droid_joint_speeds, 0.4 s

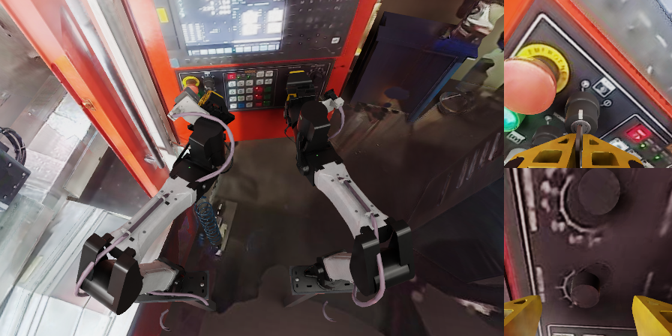R joints 16 77 56 21 13 87, 440 -136 1391, 100 6 0, 0 -4 -100, 61. L joints -32 76 58 16 -36 -44, 403 83 1399, 100 6 -2, 5 -73 68, 2. Camera -119 5 2000, 46 -3 -89, -5 -100 1

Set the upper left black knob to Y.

[0.00, 0.03, 0.03, 0.01, -0.01, -0.02, 0.34, 0.00, 0.00, 0.00, 0.00, 0.00, 0.00, 1.00]
